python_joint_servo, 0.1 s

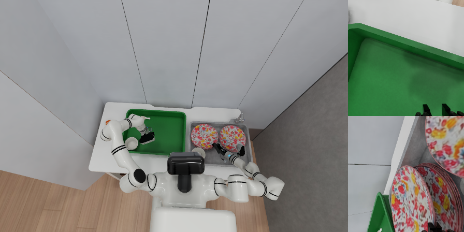R joints 3 75 -141 -75 6 -28 127, 341 -225 92, 65 58 -49, -37 -32 -87, 2. L joints -70 -58 177 78 55 44 -41, 352 246 136, 3 -17 -98, -35 92 -17, 23. Camera -120 48 1435, 46 3 -89, 6 -100 0
right.servo_j([0.046, 1.313, -2.464, -1.317, 0.112, -0.489, 2.215])
right.gripper.move(0.002)
left.servo_j([-1.228, -1.009, 3.095, 1.362, 0.960, 0.762, -0.711])
left.gripper.move(0.023)

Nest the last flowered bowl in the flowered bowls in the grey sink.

right.servo_j([0.048, 1.312, -2.464, -1.317, 0.111, -0.492, 2.215])
right.gripper.move(0.000)
left.servo_j([-1.289, -1.147, 3.097, 1.160, 1.138, 1.004, -0.892])
left.gripper.move(0.024)
